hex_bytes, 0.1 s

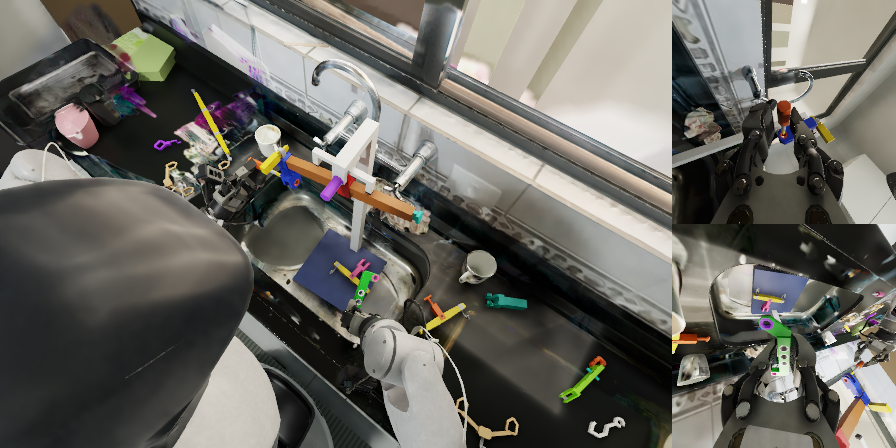R 39 807 191, -25 85 47, -91 -37 18, 18. L -187 711 508, 64 -45 62, -37 -89 -26, 16. Camera 931, 0 89 45, 100 0 0

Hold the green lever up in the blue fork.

7C986F8407AC7DF826FFF7F28038037FE7F2802FFF
